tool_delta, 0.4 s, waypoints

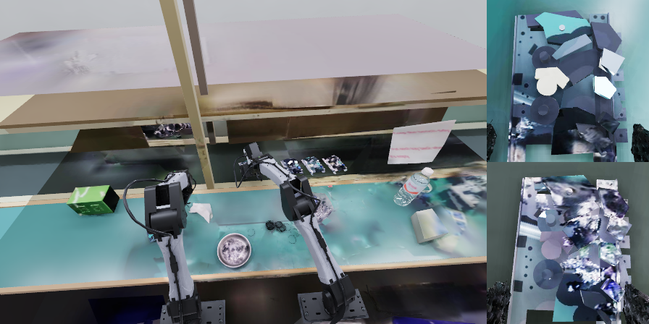R 17 833 729, -17 82 54, 95 -1 31, 78. L -340 824 442, -50 82 -27, -47 0 88, 93. Camera 854, -2 72 69, 100 3 0

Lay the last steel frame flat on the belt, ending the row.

R501498498500500499459 L499500502500500500501
